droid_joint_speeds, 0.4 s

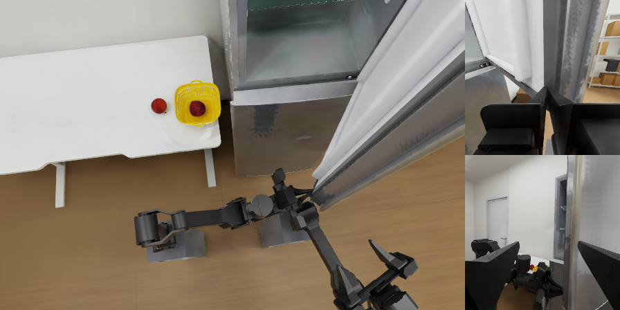R joints 15 12 113 -85 -11 0, -124 -249 556, 85 45 28, 45 -89 5, 86. L joints -85 93 52 38 -7 0, 63 -243 343, 21 -98 -5, -98 -21 -1, 0. Camera -85 14 1224, 32 -4 -95, -13 -99 0

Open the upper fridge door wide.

[0.00, 0.00, 0.00, 0.00, 0.00, 0.00, 0.00, -0.08, 0.16, 0.17, -0.01, -0.02, 0.00, 1.00]
